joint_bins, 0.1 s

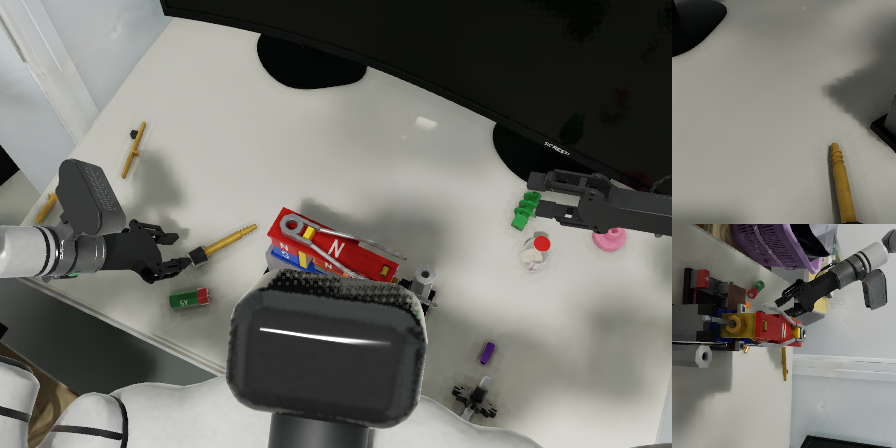R joints 16 59 -117 -68 -24 -74 -17, 345 -204 282, 26 88 -38, 5 38 92, 52. L joints -3 -66 126 91 73 32 -112, 311 253 67, 40 -50 -77, -80 -60 -2, 35. Camera -44 -20 981, 42 5 -91, 13 -99 0

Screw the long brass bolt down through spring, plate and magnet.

128 128 128 128 128 128 128 212 127 122 126 120 125 131 137 145
